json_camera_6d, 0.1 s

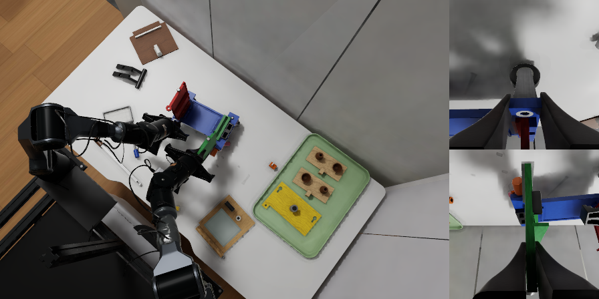R -74 11 1037, 40 -40 82, -81 -57 11, 8. L -176 -90 1177, 23 -24 94, -88 -47 10, 30. Camera 1191, 0 -22 -98
{"right": {"position": [-0.074, 0.011, 1.037], "rotation": [-0.424, 0.716, 0.555, -0.813, -0.571, 0.115], "gripper": 0.008}, "left": {"position": [-0.176, -0.090, 1.177], "rotation": [-0.419, 0.850, 0.318, -0.878, -0.469, 0.096], "gripper": 0.030}}

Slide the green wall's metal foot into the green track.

{"right": {"position": [-0.074, 0.006, 1.038], "rotation": [-0.415, 0.722, 0.553, -0.823, -0.557, 0.111], "gripper": 0.000}, "left": {"position": [-0.176, -0.089, 1.177], "rotation": [-0.417, 0.852, 0.316, -0.878, -0.467, 0.100], "gripper": 0.000}}
